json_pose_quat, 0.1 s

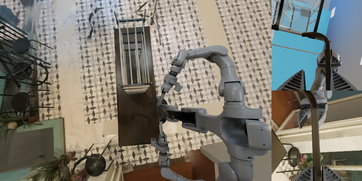R 391 -131 642, 35 86 -38, 28 29 92, 13. L 357 15 582, 10 -98 18, 21 20 96, 40. Camera 567 -132 1399, 0 -13 -99, -100 -2 0
{"right": {"position": [0.391, -0.131, 0.642], "rotation": [0.067, 0.219, 0.801, 0.553], "gripper": 0.013}, "left": {"position": [0.357, 0.015, 0.582], "rotation": [0.767, 0.631, 0.106, -0.047], "gripper": 0.040}}

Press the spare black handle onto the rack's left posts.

{"right": {"rotation": [0.067, 0.219, 0.801, 0.552], "gripper": 0.000}, "left": {"position": [0.355, 0.010, 0.606], "rotation": [0.782, 0.608, 0.123, -0.067], "gripper": 0.042}}
